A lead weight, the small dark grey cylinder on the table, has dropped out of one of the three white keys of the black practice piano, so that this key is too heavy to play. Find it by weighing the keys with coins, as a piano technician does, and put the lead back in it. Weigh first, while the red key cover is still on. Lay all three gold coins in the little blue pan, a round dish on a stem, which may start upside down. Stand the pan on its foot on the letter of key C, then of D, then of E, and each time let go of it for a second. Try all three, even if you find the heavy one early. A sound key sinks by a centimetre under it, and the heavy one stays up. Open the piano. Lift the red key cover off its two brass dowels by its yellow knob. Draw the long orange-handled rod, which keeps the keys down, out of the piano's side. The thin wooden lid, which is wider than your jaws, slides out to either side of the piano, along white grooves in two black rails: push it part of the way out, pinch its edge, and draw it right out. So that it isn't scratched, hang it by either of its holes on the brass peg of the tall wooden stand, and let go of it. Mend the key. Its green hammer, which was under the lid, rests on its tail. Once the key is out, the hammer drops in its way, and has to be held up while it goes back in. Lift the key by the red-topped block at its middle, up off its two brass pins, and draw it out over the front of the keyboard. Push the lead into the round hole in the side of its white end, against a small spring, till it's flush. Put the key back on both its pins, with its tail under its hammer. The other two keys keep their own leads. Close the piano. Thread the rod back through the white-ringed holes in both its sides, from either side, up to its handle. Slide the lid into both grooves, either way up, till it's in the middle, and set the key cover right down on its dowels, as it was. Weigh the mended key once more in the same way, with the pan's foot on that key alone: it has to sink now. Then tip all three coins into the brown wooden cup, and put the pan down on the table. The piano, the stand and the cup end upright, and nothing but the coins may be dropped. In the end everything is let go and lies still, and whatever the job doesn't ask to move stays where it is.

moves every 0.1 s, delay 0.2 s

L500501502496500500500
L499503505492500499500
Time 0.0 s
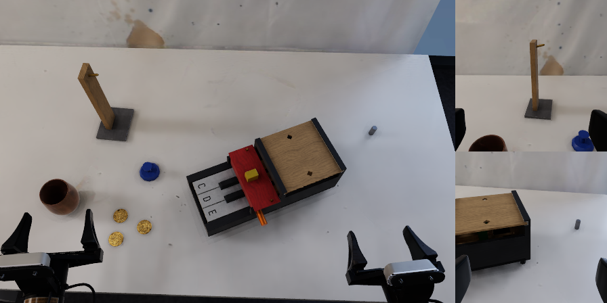C563 R567676299490523597599501510100 L420665305491508599599507509100

L499506510485499498488
L499507514480499498488
L501509519477500497486
L503511523476500497492
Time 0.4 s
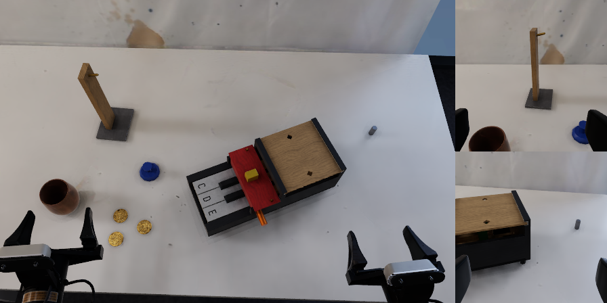C563 R567676299490523597599501510100 L420667306491519598599507508092

L506514527476501496488
L510517530476503496491
L514520533476503497487
L516521534477503497491
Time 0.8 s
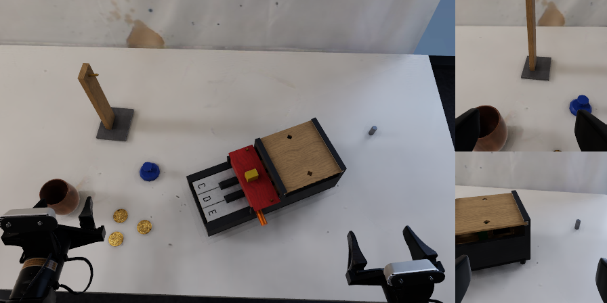C563 R567676299490523597599501510100 L421671314493546589600506505075

L512515526484502498500
L512517525486502498491
L515520527485503498492
L517521527484503498500
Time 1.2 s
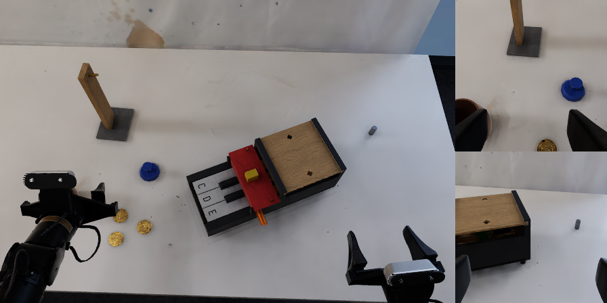C563 R567676299490523597599501510100 L425678323496565576600505501062

L518523528485503498491
L519526528484503498491
L521527529485502498495
L516520521489502498500
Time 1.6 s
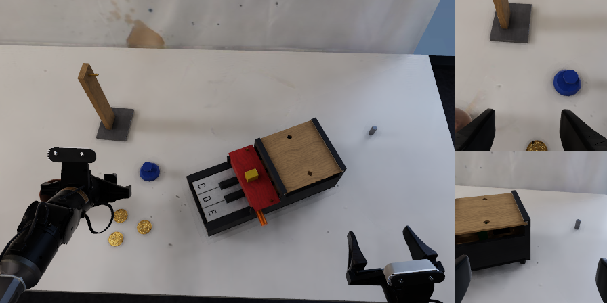C563 R567676299490523597599501510100 L430686332499578563600504497050

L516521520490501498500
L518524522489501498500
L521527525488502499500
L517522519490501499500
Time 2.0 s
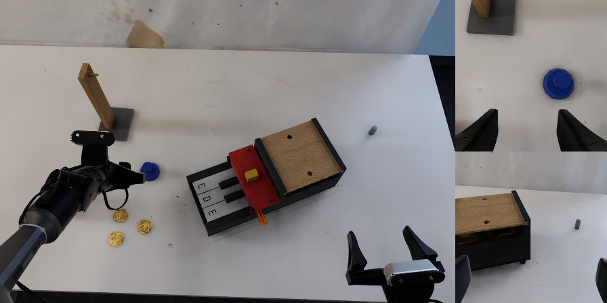C563 R567676299490523597599501510100 L435693339501586552600503494048

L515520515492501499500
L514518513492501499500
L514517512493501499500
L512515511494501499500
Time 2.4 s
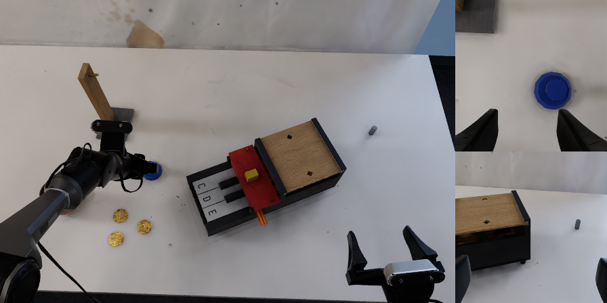C563 R567676299490523597599501510100 L439701346501590543600502492048

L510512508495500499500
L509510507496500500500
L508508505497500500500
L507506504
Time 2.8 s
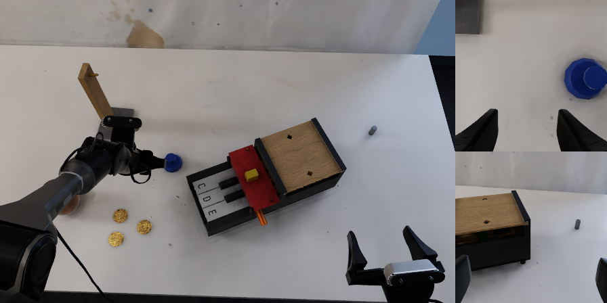C563 R567676299490523597599501510100 L442706349502593537600501492048

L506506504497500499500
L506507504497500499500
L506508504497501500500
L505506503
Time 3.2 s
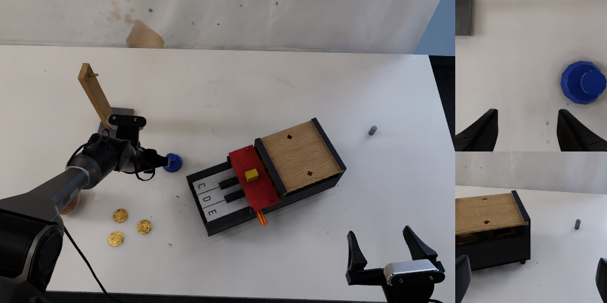C563 R567676299490523597599501510100 L444707351502594535600501492048

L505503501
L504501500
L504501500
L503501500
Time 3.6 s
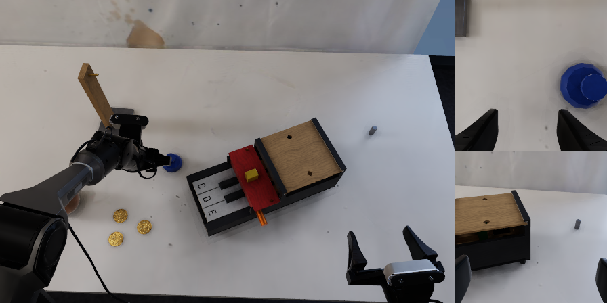C563 R567676299490523597599501510100 L444709351502594534600501491048

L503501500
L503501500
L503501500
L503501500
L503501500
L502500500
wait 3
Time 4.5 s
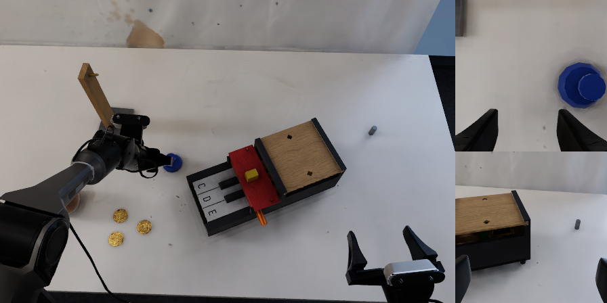C563 R567676299490523597599501510100 L445709352502594533600501491048

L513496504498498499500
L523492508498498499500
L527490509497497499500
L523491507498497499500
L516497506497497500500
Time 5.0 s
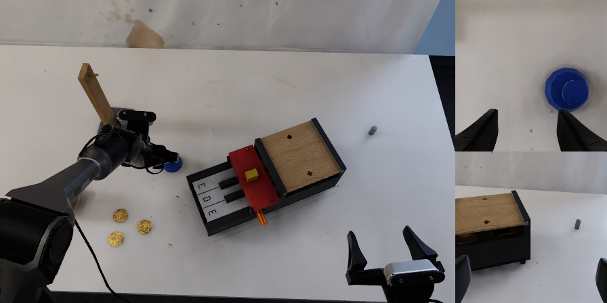C563 R567676299490523597599501510100 L450708353503595532600500492048

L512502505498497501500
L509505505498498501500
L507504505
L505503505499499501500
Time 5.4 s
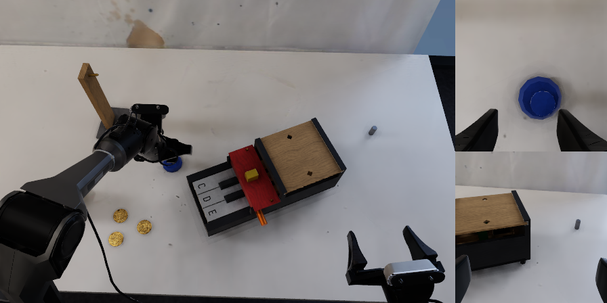C563 R567676299490523597599501510100 L457707355503596529600498495048

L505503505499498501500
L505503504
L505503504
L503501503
